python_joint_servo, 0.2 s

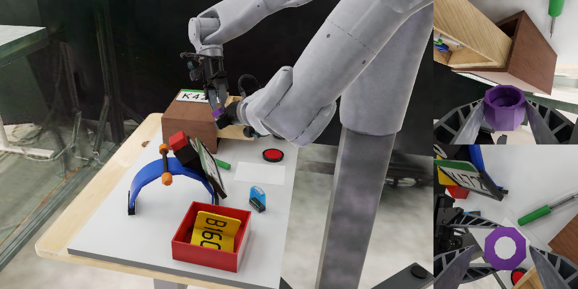R joints -35 -47 9 -52 38 50 73, 383 -213 176, -29 52 -80, 49 -64 -60, 58. L joints 58 -79 3 -76 118 9 -26, 374 -203 166, 61 -68 -42, 63 73 -27, 42. Camera 131 865 680, 20 -85 -49, -97 -23 0
right.servo_j([-0.617, -0.812, 0.166, -0.915, 0.656, 0.877, 1.267])
right.gripper.move(0.058)
left.servo_j([1.005, -1.375, 0.052, -1.320, 2.054, 0.159, -0.451])
left.gripper.move(0.042)

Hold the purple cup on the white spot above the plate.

right.servo_j([-0.586, -0.770, 0.161, -0.932, 0.646, 0.884, 1.294])
right.gripper.move(0.032)
left.servo_j([1.008, -1.374, 0.053, -1.319, 2.054, 0.159, -0.449])
left.gripper.move(0.000)
